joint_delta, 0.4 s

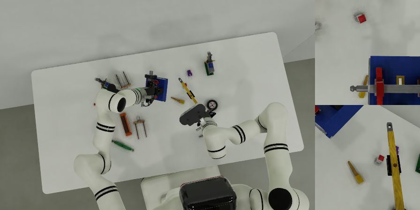R joints 71 94 -129 -115 52 113 68, 331 -134 194, 41 -13 -90, 33 -90 28, 10. L joints -67 -95 98 55 -71 -81 -99, 468 35 220, 17 -48 -86, 88 -33 36, 22. Camera 222 81 1385, 16 -3 -99, -25 -97 -1

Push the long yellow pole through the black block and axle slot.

R597410541539646481366490 L500500500500500500500478
